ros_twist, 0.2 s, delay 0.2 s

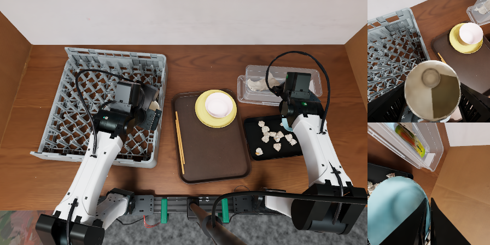R 330 -395 218, 36 -68 -64, 37 -53 76, 7. L 304 158 215, 48 -22 -85, -42 -91 0, 74. Camera 10 45 900, 35 -1 -94, -1 -100 1

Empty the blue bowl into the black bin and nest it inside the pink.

right_twist: {linear: {x: 0.033, y: 0.080, z: -0.024}, angular: {x: 0.42, y: -0.09, z: -0.02}}
right_gripper: {position: 0.000}
left_twist: {linear: {x: 0.000, y: 0.000, z: 0.000}, angular: {x: 0.00, y: 0.00, z: 0.00}}
left_gripper: {position: 0.061}
